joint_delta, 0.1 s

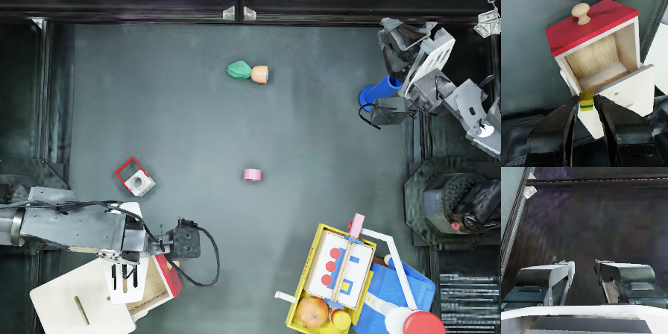R joints -42 -35 55 69 -15 -155, 281 -241 262, 80 53 -26, 21 15 97, 22. L joints -7 -6 22 -18 81 -10, -99 198 158, -28 16 -95, -96 -13 26, 15. Camera -7 3 835, 11 -4 -99, -1 -100 4

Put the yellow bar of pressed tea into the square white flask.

R500500500500500500501 L610397572463458729495
